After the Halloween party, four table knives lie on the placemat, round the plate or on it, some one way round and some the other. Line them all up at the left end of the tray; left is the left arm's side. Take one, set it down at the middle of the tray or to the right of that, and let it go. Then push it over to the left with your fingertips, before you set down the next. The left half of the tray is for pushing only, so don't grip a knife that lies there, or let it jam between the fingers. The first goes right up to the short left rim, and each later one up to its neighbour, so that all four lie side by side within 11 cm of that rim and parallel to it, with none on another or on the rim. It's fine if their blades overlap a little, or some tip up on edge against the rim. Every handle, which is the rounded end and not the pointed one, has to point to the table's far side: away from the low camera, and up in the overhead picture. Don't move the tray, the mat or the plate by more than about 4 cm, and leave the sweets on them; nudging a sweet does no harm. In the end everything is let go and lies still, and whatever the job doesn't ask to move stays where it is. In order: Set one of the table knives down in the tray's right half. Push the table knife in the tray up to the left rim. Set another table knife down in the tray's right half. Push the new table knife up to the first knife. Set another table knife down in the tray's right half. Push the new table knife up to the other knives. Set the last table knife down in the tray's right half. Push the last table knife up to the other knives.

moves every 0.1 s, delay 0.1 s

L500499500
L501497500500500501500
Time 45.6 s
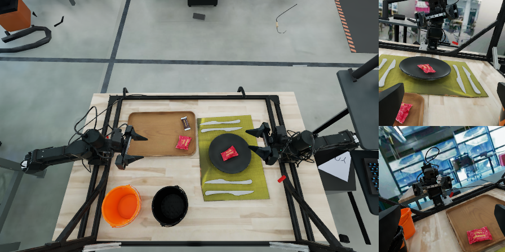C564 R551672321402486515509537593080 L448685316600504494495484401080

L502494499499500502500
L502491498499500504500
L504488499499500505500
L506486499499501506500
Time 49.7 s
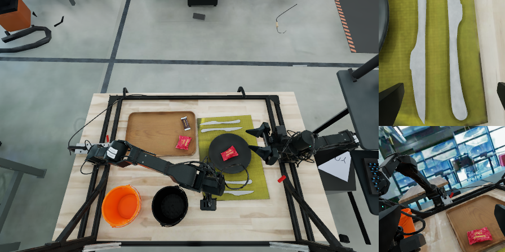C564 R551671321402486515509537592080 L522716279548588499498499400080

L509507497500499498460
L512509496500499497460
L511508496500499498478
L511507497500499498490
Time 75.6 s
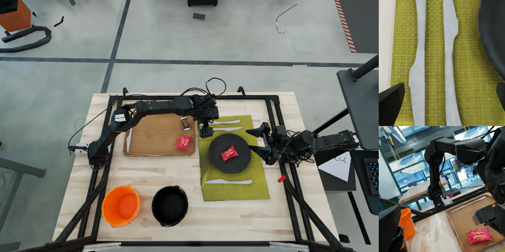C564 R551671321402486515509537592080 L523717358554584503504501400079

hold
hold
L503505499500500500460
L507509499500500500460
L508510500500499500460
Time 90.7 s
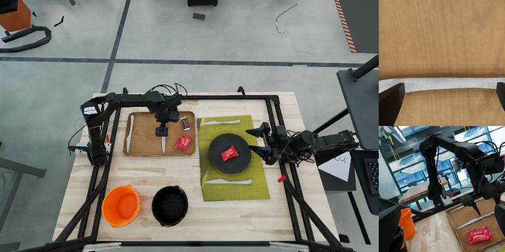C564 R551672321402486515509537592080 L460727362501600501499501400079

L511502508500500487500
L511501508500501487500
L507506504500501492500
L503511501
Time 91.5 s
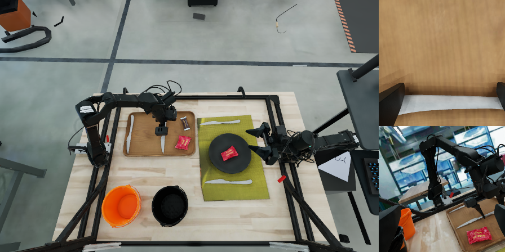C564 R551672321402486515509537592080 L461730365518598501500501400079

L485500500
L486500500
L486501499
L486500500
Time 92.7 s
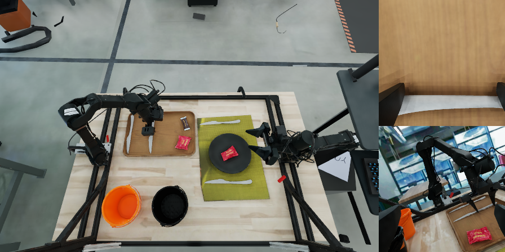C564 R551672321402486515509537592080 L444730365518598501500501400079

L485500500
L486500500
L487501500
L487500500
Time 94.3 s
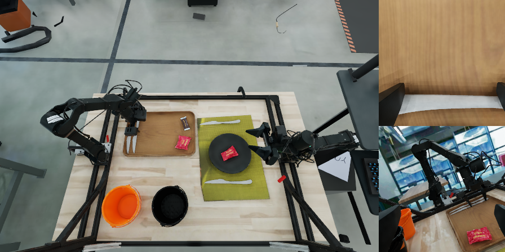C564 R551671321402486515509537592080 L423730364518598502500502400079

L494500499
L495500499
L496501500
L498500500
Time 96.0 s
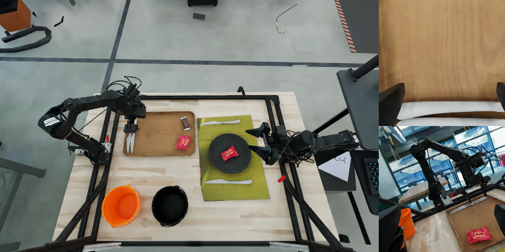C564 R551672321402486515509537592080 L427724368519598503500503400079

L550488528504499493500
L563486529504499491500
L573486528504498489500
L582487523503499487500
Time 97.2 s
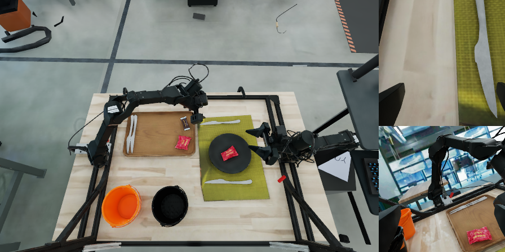C564 R551672321402486515509537592080 L517716377561579509506506400079

L548499476496502491500
L534500480496501494500
L519499488498501497500
L507500496
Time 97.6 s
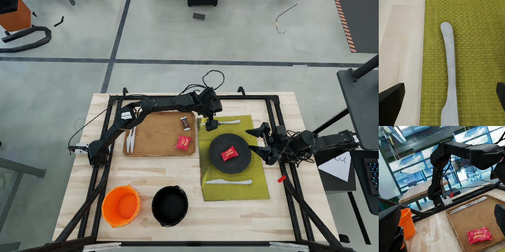C564 R551672321402486515509537592080 L534716368569572504505501400079

hold
hold
hold
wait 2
L501505500500499501460
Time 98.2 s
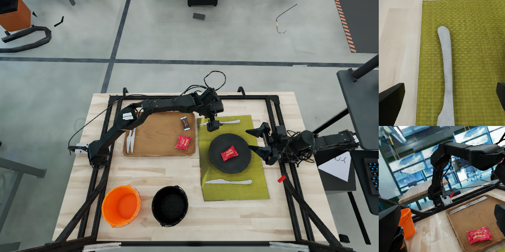C564 R551672321402486515509537592080 L535717368570572504505500400079

L503511499500499503460
L503513501500499504460
L503510501500499504478
L502508501500499503490
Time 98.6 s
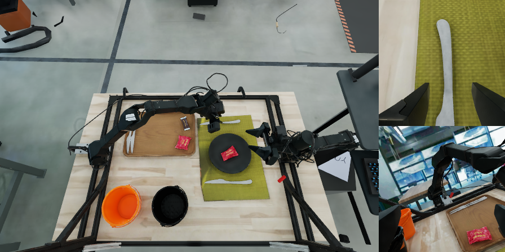C564 R551672321402486515509537592080 L536720367567574504505501400032

L501505500
L501505501
L501505501
L501506501
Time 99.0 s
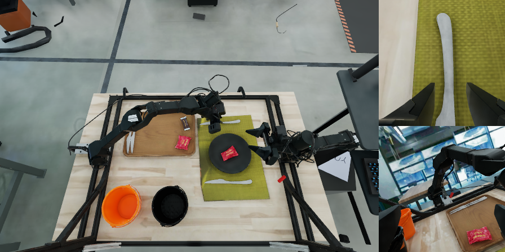C564 R551672321402486515509537592080 L537723368565576504506501400026

L501507500
L500506501
L500506501
L500506501
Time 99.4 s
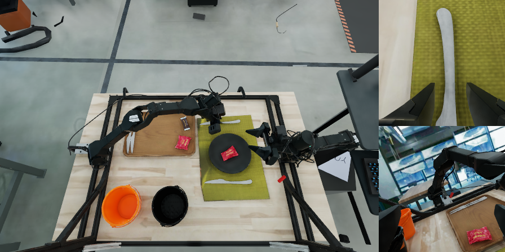C564 R551672321402486515509537592080 L537725368565576504506501400026

L500505501
L500505500
L501504500
L501505500
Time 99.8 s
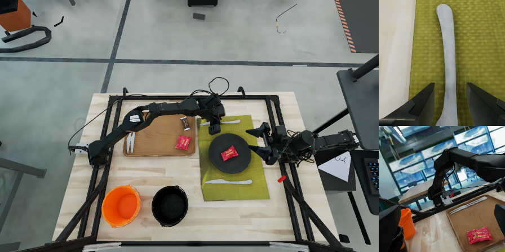C564 R551671321402486515509537592080 L537727368565576504506501400026

L500505500
L500505500
L500506501
L501505501
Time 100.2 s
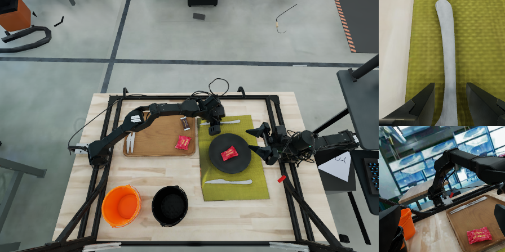C564 R551671321402486515509537592080 L537729368565576504505501400026

L500503501
hold
hold
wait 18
L500500499500500500474
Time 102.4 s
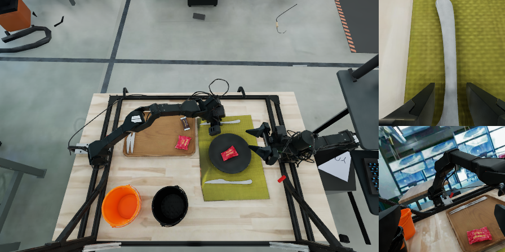C564 R551671321402486515509537592080 L538730368565576504506501400026

L500500500500500500474
L500500499499500501486
L500500501500500500490
L500500500500500500490
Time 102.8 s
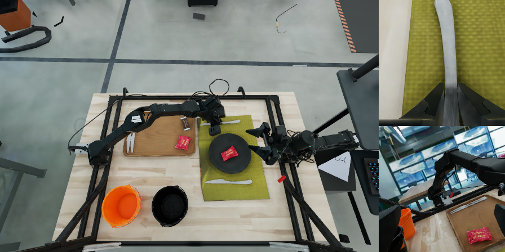C564 R551671321402486515509537592080 L538730368565576504506501400011

L500500501500500500490
L500493501
L500487499
L500484500
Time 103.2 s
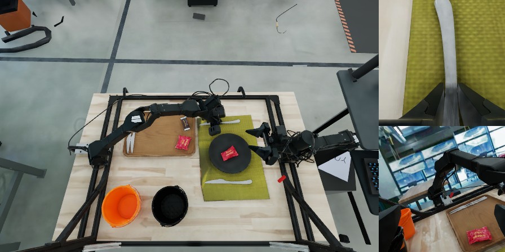C564 R551672321402486515509537592080 L537730368564576504506500400011

L500482500
L501481500
L501489500
L501494500
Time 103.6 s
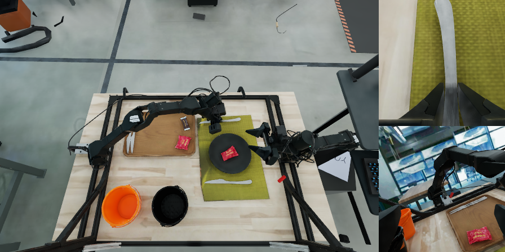C564 R551672321402486515509537592080 L537724368564577504506500400011

L501497500
L501498500
L501498500
L501496500
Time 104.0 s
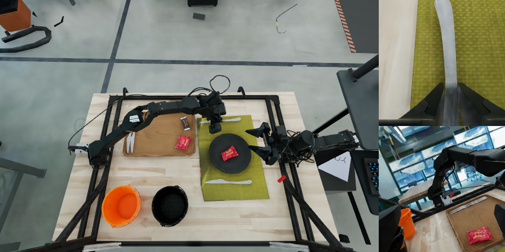C564 R551672321402486515509537592080 L537724368564577504506500400011

L501497500
hold
L502496500
L501497499
L501497500
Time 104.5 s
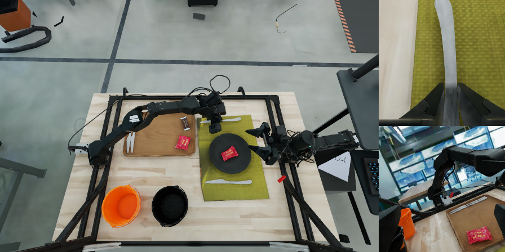C564 R551671321402486515509537592080 L537723368564576504506501400011

L501497500
L501497500
L501498500
L501498500
L501498500
L501498500
L501498500
hold
L499498499500499500490
L494496497498495502490
L486494495496490504490
L478493492494485506490
L471491491493480507490
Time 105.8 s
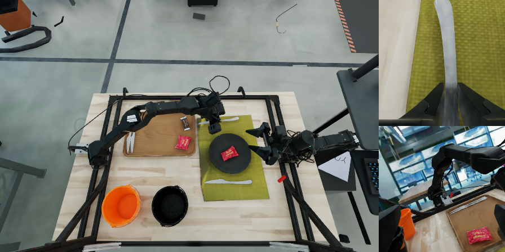C564 R551671321402486515509537592080 L534722366561579507515497401011

L464490490493477508490
L458489488494474508490
L453488488495473508490
L449489488496472507490
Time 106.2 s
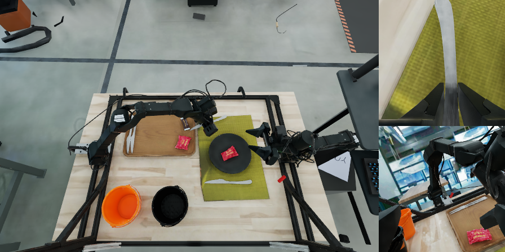C564 R551671321402486515509537592080 L519717362547586519547493412011

L447490489498472506490
L447490490500473504490
L449491491501476503490
L454492493502479502490
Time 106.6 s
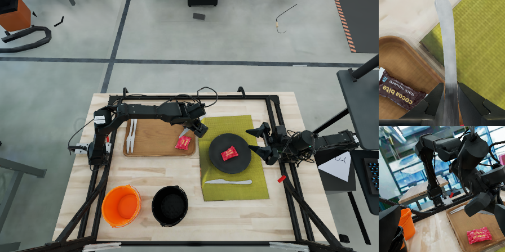C564 R551671321402486515509537592080 L498712358530589533576497436011

L461493495502482502490
L471495497502487501490
L482498498501492500490
L493499500501497500490
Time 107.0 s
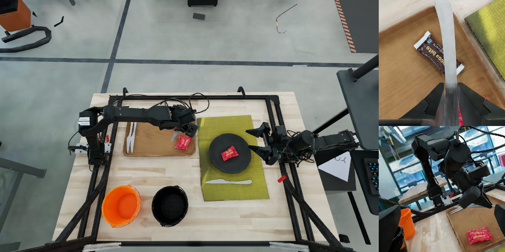C564 R551671321402486515509537592080 L484709356520589541589501454011

hold
hold
hold
hold
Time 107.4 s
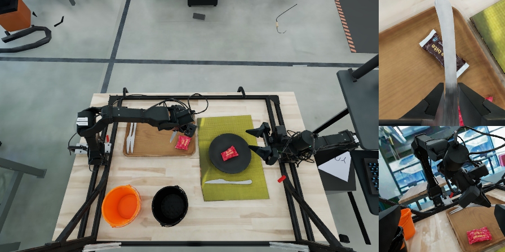C564 R551671321402486515509537592080 L483709356520589542590501456011

L498502500500498500490
L490509499502493500490
L479520499504486500490
L469526500506480499490
L464528500507478498490
L461526500509478497490
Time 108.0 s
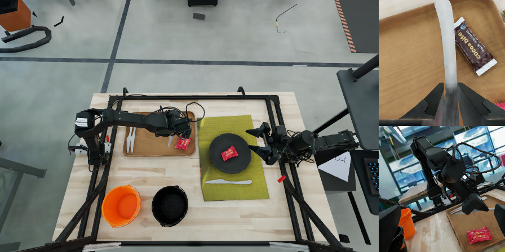C564 R551671321402486515509537592080 L474717355510585551597503475011

L463521500510481496490
L470515500509485496490
L481509500505491497490
L491504500502496499490
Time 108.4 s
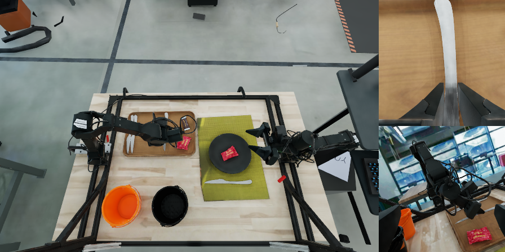C564 R551671321402486515509537592080 L460724355501578563600500499011

L498501500
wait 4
L499502500
L499504500
L500505499
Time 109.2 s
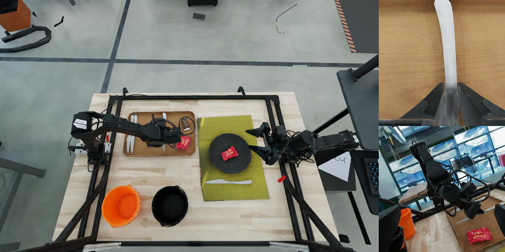C564 R551671321402486515509537592080 L459725355500577564600500501011

L500506499
L500506499
L499505500
L500504500
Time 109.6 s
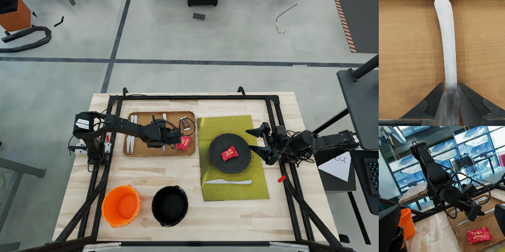C564 R551671321402486515509537592080 L459727355500577564600500501011

L500505500
L500506500
L500506499
L500505499
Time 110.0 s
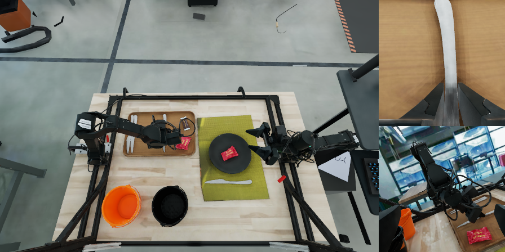C564 R551671321402486515509537592080 L459729355500577564600500501011

L499504500
hold
hold
hold
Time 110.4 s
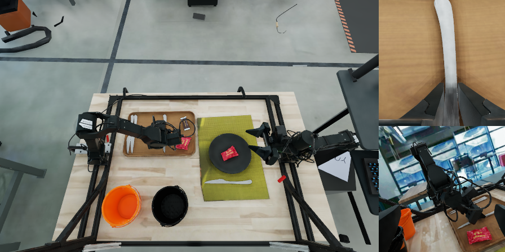C564 R551671321402486515509537592080 L459730355500577564600499501011

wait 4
L499499501492501500540
L499498502484501500540
L501496503480501499540
L501495504481500499540
L501495503481501500528
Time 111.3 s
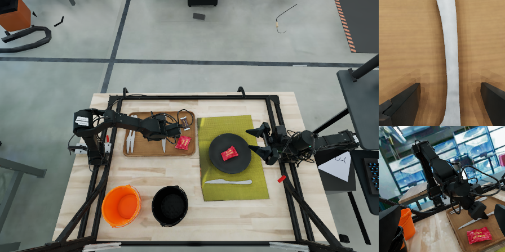C564 R551671321402486515509537592080 L459729356500589546600500501058

L501495503481501500515
L501495503481501500500
L501495504481501499500
L501495504481501499500
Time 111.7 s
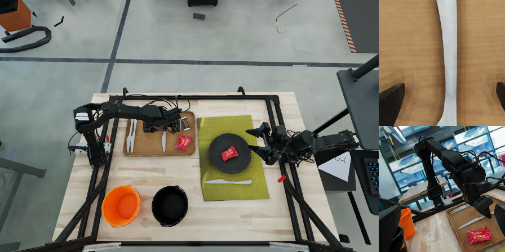C564 R551671321402486515509537592080 L459728357500598521600499501079

L500496503480501500500
L501497502489523502500
L501498501498545502500
L501499500503557501500
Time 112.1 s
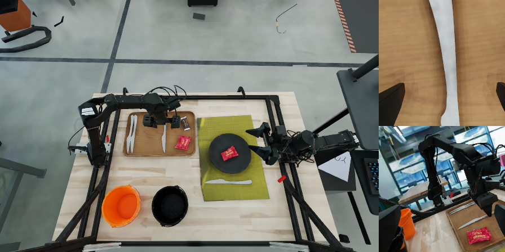C564 R551671321402486515509537592080 L459727358500600500598500482079

L501499501502557500500
L500500501502557501500
L501499501502557501500
L501500500502556501500
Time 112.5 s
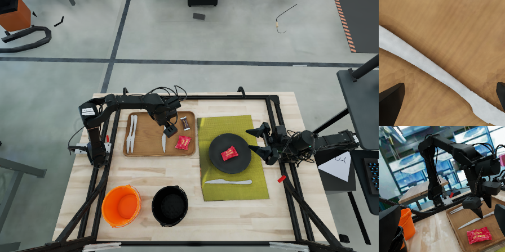C564 R551671321402486515509537592080 L459727358500600500555500417079

L501499500502557501500
L501499500501534500500
L501499500501511500500
hold
